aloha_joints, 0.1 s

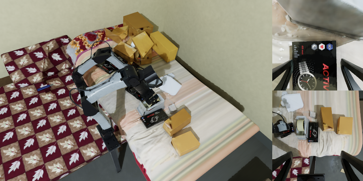R joints -14 77 98 -83 -7 -12, 278 -329 422, 48 0 -88, 0 -100 0, 98. L joints -36 139 91 -18 11 36, 409 -50 46, 21 -39 -90, -95 -30 -10, 98. Camera -81 -777 1150, 33 55 -77, 86 -52 0
[-0.620, 2.428, 1.583, -0.306, 0.198, 0.632, 1.00, -0.239, 1.349, 1.708, -1.449, -0.115, -0.215, 1.00]

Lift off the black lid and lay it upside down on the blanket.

[-0.618, 2.429, 1.581, -0.316, 0.192, 0.636, 1.00, -0.239, 1.349, 1.708, -1.449, -0.115, -0.215, 1.00]
